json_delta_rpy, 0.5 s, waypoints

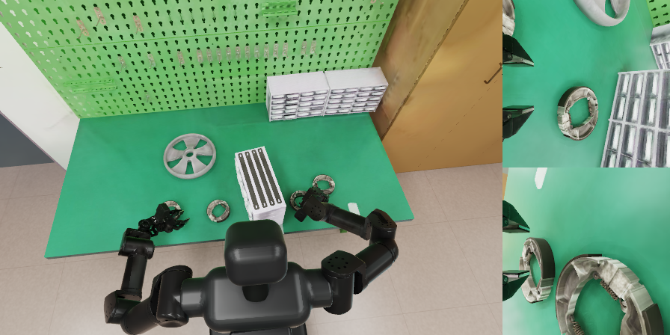R 497 -364 64, 46 -49 -74, 73 68 0, 45. L 424 319 61, 47 -68 -57, -82 -57 0, 45. Camera -119 5 1371, 52 -2 -85, -6 -100 -2

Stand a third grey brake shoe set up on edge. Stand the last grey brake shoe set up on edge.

{"right": {"position": {"x": -40.3, "y": 55.5, "z": 3.9}, "rotation": {"roll": -0.1, "pitch": 0.2, "yaw": 35.2}, "grip": 0.43}, "left": {"position": {"x": -6.8, "y": -161.1, "z": 2.0}, "rotation": {"roll": 0.0, "pitch": 0.4, "yaw": -5.6}, "grip": 0.43}}
